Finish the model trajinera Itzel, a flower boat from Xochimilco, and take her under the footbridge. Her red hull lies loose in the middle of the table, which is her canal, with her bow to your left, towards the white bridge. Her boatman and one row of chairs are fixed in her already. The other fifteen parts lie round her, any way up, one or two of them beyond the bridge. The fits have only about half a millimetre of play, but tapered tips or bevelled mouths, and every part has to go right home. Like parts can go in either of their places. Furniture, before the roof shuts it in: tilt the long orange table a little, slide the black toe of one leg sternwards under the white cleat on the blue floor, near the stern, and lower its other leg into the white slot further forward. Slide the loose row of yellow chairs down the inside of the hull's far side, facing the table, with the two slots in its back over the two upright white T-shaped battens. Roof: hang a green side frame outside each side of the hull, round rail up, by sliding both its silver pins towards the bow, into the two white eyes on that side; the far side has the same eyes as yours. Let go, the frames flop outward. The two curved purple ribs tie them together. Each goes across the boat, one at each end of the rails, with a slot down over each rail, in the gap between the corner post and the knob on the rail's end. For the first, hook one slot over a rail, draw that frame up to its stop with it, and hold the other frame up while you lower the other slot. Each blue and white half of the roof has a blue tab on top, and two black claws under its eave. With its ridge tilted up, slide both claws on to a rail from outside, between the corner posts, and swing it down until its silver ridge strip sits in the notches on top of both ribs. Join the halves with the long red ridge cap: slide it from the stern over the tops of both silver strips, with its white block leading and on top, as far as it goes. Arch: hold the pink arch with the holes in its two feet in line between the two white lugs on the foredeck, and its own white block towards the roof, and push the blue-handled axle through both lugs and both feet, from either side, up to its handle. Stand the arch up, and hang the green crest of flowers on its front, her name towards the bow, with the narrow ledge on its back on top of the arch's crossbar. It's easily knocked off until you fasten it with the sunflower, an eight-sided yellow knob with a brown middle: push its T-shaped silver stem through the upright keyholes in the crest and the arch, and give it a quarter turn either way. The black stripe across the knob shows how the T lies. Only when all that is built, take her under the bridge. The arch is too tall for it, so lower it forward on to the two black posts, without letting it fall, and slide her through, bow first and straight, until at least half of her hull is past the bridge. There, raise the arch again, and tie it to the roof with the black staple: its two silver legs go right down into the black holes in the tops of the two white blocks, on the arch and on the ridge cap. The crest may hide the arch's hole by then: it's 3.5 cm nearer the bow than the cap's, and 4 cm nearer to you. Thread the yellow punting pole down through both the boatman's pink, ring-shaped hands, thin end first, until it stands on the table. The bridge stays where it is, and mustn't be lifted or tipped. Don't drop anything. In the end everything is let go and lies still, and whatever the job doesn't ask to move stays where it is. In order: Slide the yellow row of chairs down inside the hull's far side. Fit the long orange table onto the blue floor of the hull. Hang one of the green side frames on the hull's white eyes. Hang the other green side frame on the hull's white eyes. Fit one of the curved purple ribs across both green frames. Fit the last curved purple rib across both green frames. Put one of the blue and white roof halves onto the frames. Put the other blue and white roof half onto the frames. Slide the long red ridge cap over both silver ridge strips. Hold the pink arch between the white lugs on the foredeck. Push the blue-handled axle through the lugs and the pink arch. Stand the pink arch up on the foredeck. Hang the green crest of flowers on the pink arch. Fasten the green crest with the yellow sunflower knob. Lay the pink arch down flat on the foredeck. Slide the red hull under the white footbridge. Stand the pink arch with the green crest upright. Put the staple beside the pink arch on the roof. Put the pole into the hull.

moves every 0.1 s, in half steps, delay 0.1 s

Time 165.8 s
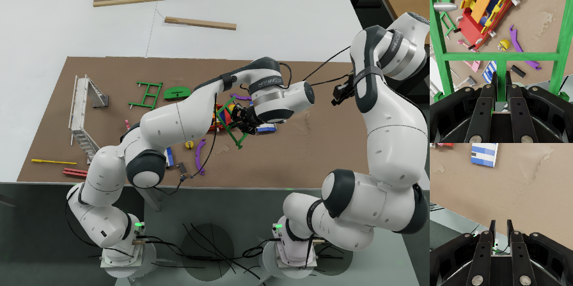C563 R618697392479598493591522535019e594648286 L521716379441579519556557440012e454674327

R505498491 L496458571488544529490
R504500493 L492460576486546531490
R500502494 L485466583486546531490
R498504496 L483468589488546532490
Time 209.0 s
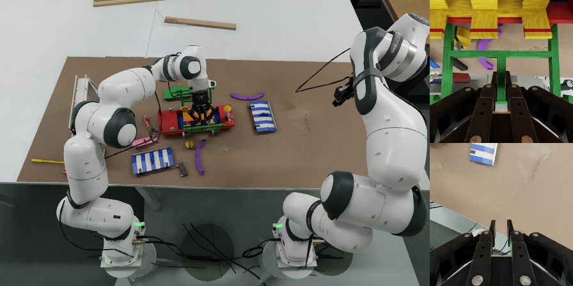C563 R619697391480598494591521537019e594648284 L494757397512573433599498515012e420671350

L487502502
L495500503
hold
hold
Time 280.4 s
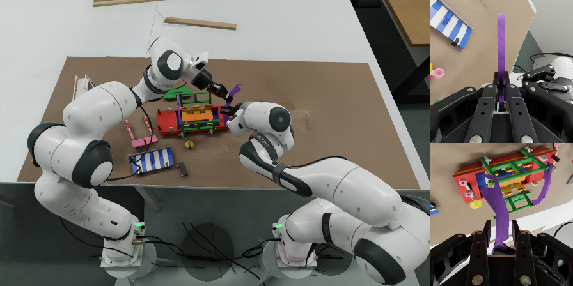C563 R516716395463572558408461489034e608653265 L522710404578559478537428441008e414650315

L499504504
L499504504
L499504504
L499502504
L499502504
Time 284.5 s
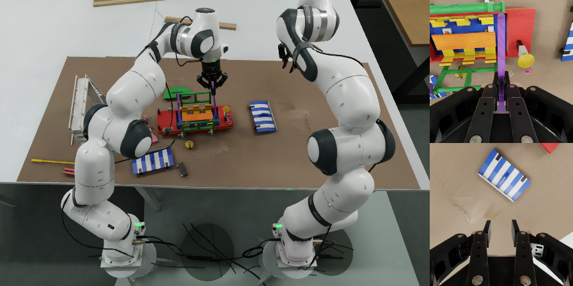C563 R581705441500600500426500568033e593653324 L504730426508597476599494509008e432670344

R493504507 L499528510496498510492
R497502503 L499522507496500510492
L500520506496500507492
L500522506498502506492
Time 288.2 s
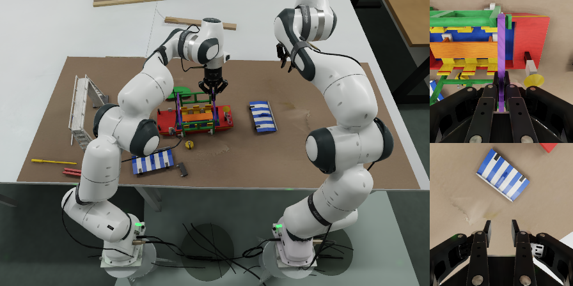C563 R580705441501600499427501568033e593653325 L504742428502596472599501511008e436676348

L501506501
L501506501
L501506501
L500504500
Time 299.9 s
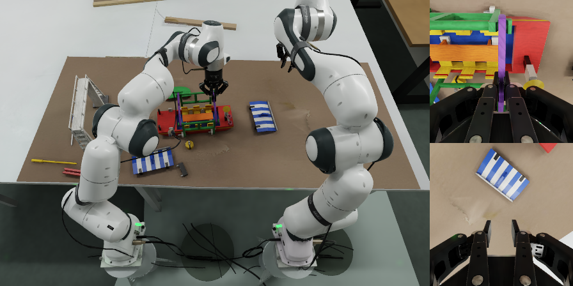C563 R580705442500600500427501568033e593653325 L505744429502597474599501513008e436676348

L500506497
L496506496
L494506495
L494506495
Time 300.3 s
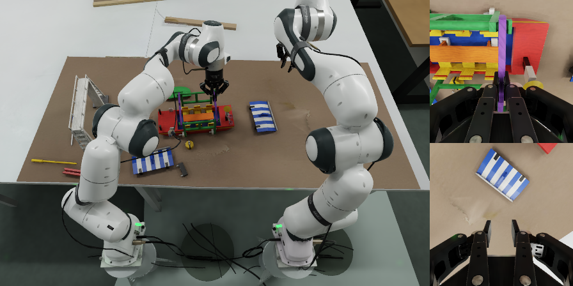C563 R580705442500600500427501568033e593653325 L506744429503597475599500514008e436675347

L494506495
L494506495
L494506495
L494506495
L494506495
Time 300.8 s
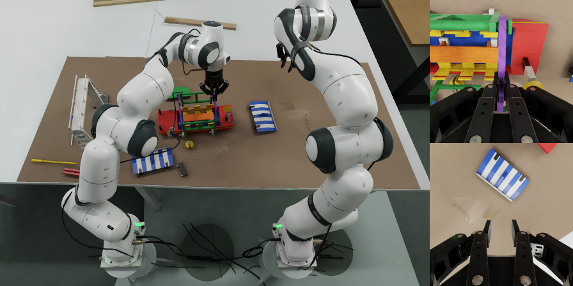C563 R580705442500600500427501568033e593653325 L506744429504597476599500514008e435674347

L494506495
L494504495
L493504496
L494504498
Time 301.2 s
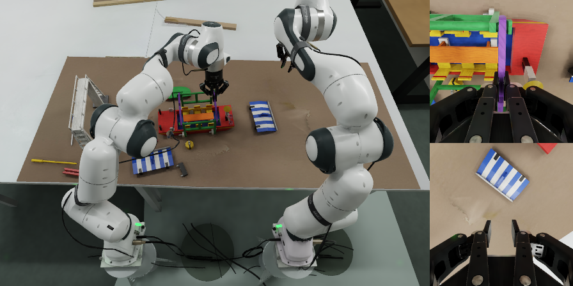C563 R580705442500600500427501568033e593653325 L506745429504597477599500514008e435674346

L494504498
L496504496
L497502497
L497500497
L500498497496500502492
hold
L501496499493500502492
L501496499493500502492
L501496499493500502492
L501496499494500500492
L501496499494500500492
L501496499
L501496499
L503496500
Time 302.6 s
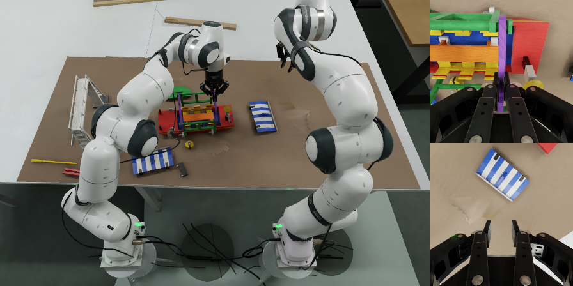C563 R580705442500600500427501568033e593653325 L506745429503597475599500514008e435675347

L501496501
L501496501
L501496501
L501496501
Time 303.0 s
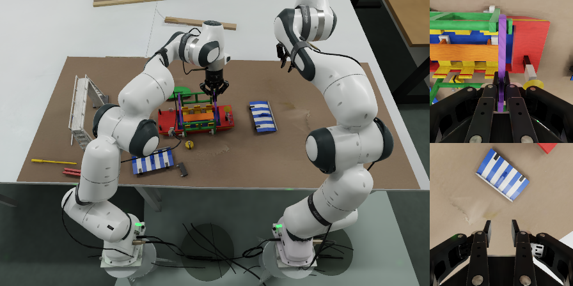C563 R580705442500600500427501568033e593653325 L506744428503596474599501514008e436676348

L501496501
L501496501
L501492501
L501490501
L501486501
L501482501
L501482501
L501482501
L501484501
L501484501
L503484503
L503486503
L503488503
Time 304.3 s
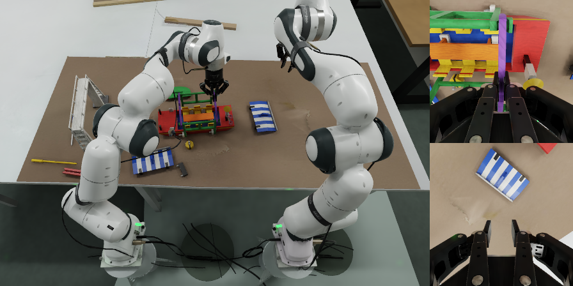C563 R580705442500600500427501568033e593653325 L506743428503596473599500514008e436676348

L500494503
L497502503
L496506502
L496506502
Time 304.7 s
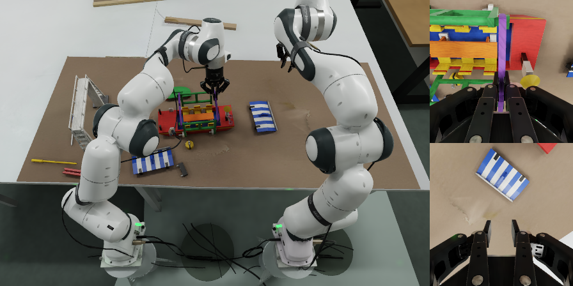C563 R580705442500600500427501568033e593653325 L506742428504596474599500514008e436676348

L496506502
L496506502
L496506502
L496506502
L497506503
L497504503
L499500504
L499500504
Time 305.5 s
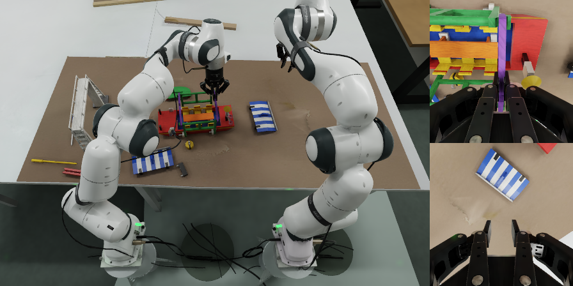C563 R580705442500600500427501568033e593653325 L506742428504596473599500514008e436676348

hold
hold
hold
hold
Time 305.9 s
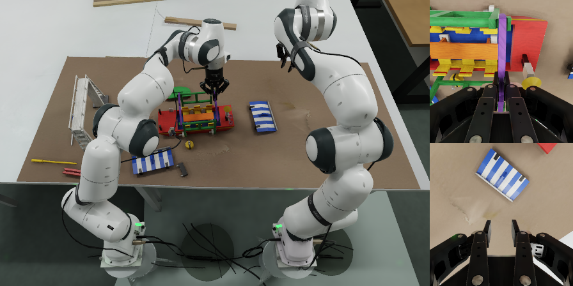C563 R580705442500600500427501568033e593653325 L506743429504597474599500514008e436676348

hold
L499500499
L499504499
L499506499500500497492
L499508499
L499510499
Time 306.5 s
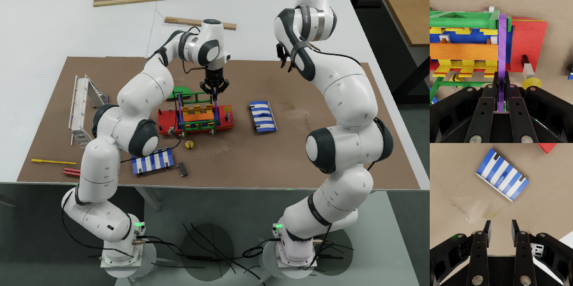C563 R580705442500600500427501568033e593653325 L506743429504597475599500515008e436675348

L500510500
L500510500
L500508500
L500506500
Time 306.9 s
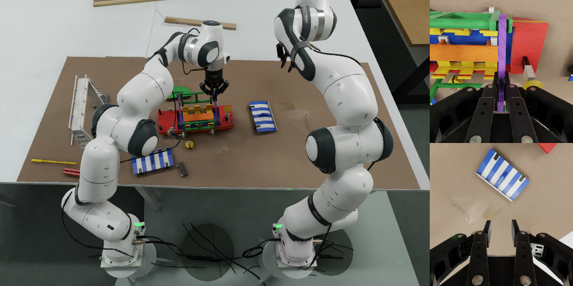C563 R580705442500600500427501568033e593653325 L506744429504597475599500515008e435675347

hold
hold
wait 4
L500506500
L501506499496500499492
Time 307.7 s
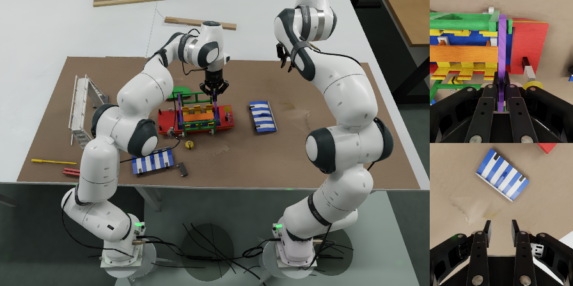C563 R580705442500600500427501568033e593653325 L506745429504597475599499514008e435675347

L501506499
L501506499
L501506499
L501506499
L501506499
L501506499
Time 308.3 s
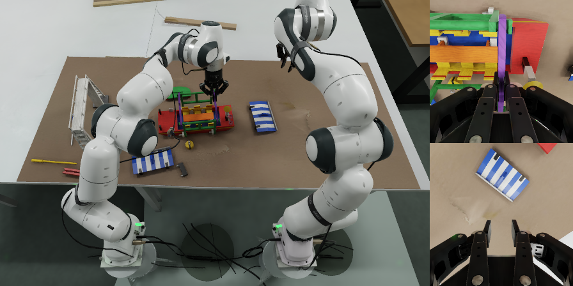C563 R580705442500600500427501568033e593653325 L506745429505597474599499514008e435675347

L501506499
L501506499
L501506499
L501506499
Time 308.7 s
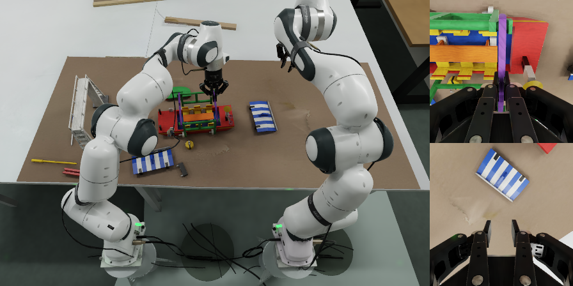C563 R580705442500600500427501568033e593653325 L506745429505596474599498514008e435675348

L503506500
L503506500
L500506500
L500506500
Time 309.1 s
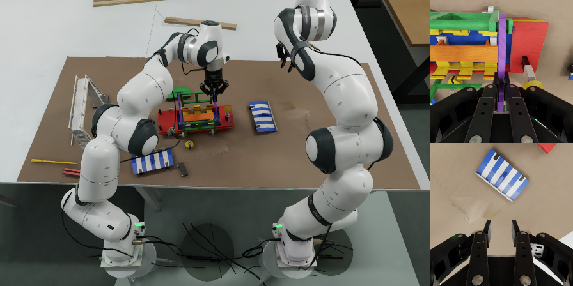C563 R580705442500600500427501568033e593653325 L506745429505596473599499514008e435676348

L500506500
L503506500500500500514
L503506500500500500512
L501506501500500500512
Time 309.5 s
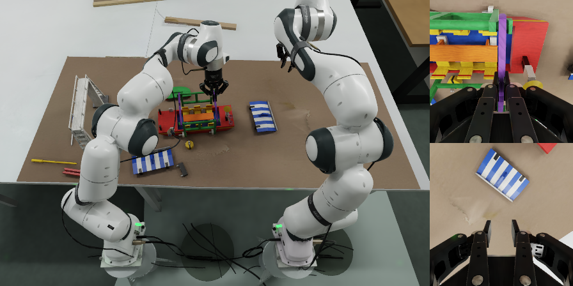C563 R580705442500600500427501568033e593653325 L506745429505596473599499514012e435676348

hold
L501490501
L503480503
L503480503
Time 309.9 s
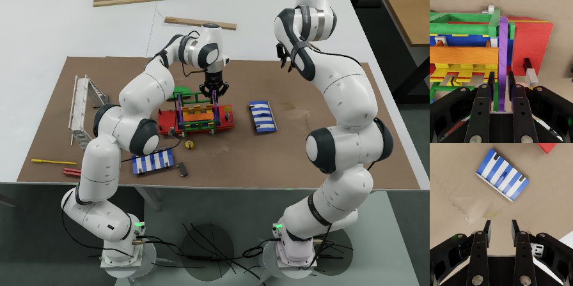C563 R580705442500600500427501568033e593653325 L505748429504596472599500514021e436677349

L501482501
L501488499
L500494497
hold
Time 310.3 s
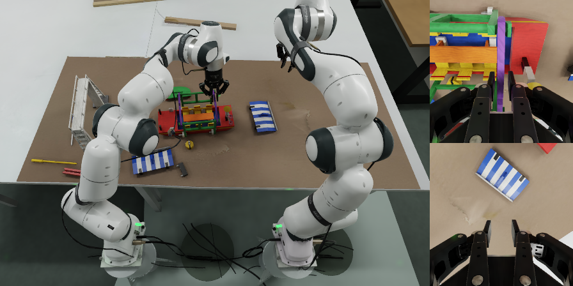C563 R580705442500600500427501568033e593653325 L506745429505596473599499514021e435676348

L499488501
L498472506
L496456510
L494444513
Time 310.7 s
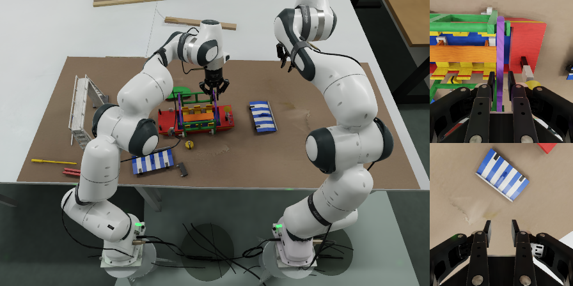C563 R580705442500600500427501568033e593653325 L506743430506596474599498514021e435676348

L475444502
L457450491496498502500
L437470471493496502500
L422482452492496501500
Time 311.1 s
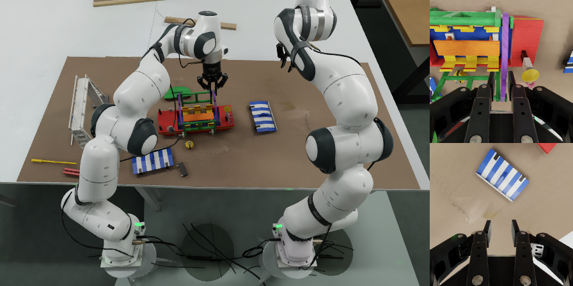C563 R580705442500600500427501568033e593653325 L503735430506596474599498515021e434674348

L412494436492496501500
L430500443493498502500
L431502439
L430506438497498500500
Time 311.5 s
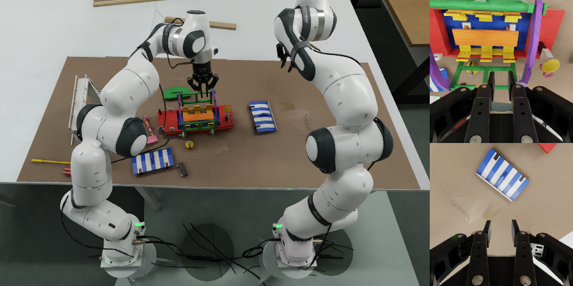C563 R580705442500600500427501568033e593653325 L493732424506595470599499516021e428667342

L422508431496498499500
L436508446
L431506445497496497500
L427506444
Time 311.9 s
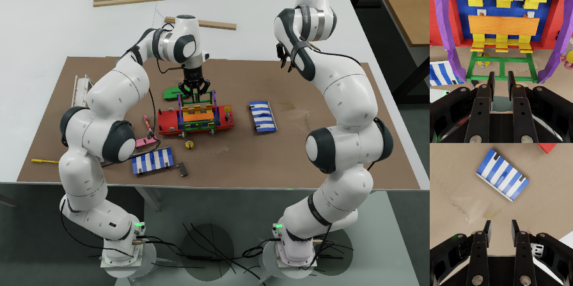C563 R580705442500600500427501568033e593653325 L484732417506594468599499516021e422660334

L420506437497496497500
L436504449
L434504447499496499506
L430504446499496499506
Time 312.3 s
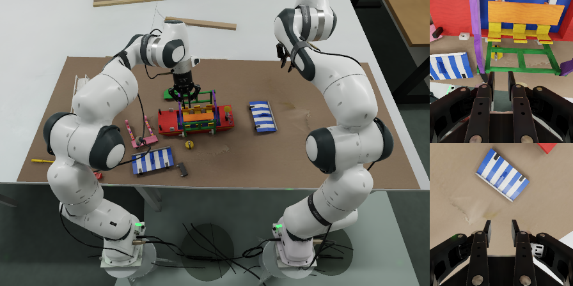C563 R580705442500600500427501568033e593653325 L475733409507594466598499518021e417655326

L423506440499496499506
L439504454
L438506453500496497500
L436508449498496496500
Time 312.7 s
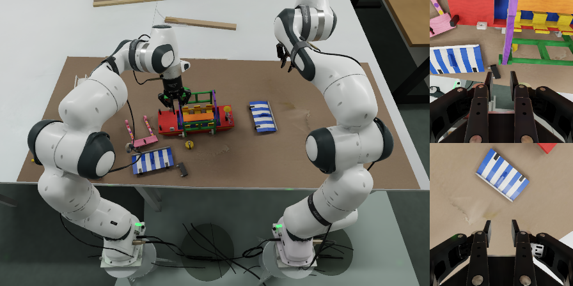C563 R580705442500600500427501568033e593653325 L465733402507593464598500519026e412651319

L426512442497496497500
L442510457
L439514454500498497500
L439520451498498496500
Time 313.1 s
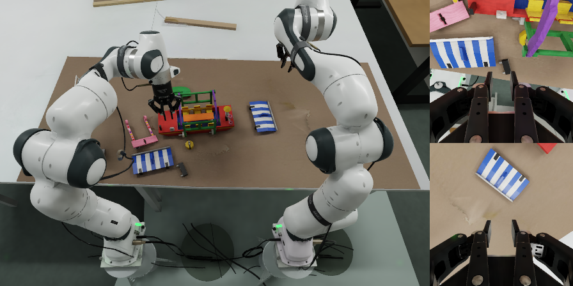C563 R580705442500600500427501568033e593653325 L456734395508592462598500520026e409649311

L429526445497496497500
L444520458
L445528459500496497506
L444538458500498497506
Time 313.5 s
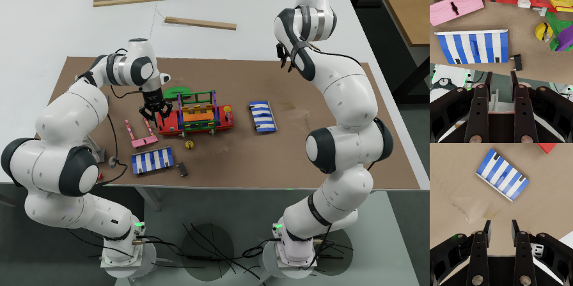C563 R580705442500600500427501568033e593653325 L447737388509591459598500522026e406647305

L436550454499498499506
L450540466
L456550472500498500500
L459562474
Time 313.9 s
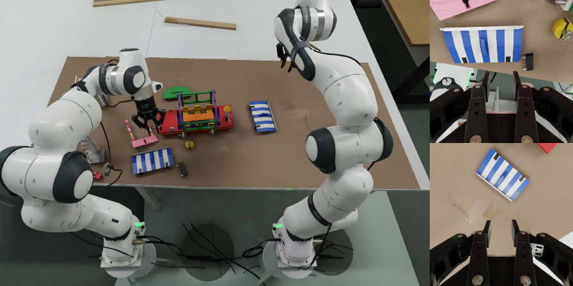C563 R580705442500600500427501568033e593653325 L440743382511590457597499523033e403647301

L456576474500498500500
L463560481
L466558481
L472554483501500501500
